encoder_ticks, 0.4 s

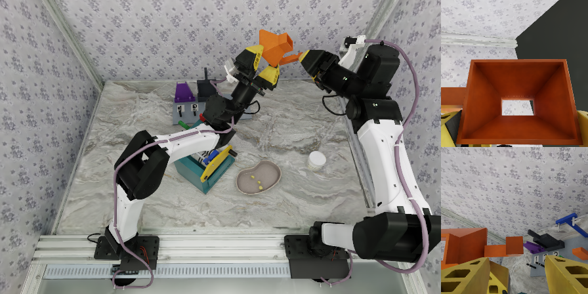R joints -4 76 78 -14 -38 44, 408 -231 411, 81 56 -17, 25 -59 -77, 41. L joints -49 121 90 70 -3 -103, 402 -123 431, 57 -54 62, -26 60 76, 82. Camera -112 -3 855, 50 1 -86, 0 -100 -1
2000,2911,2939,1883,1610,2544,41,1490,3426,3075,2842,2010,881,82

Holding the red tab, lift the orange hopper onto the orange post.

2024,2935,2940,1940,1646,2565,40,1492,3425,3077,2846,2014,883,41
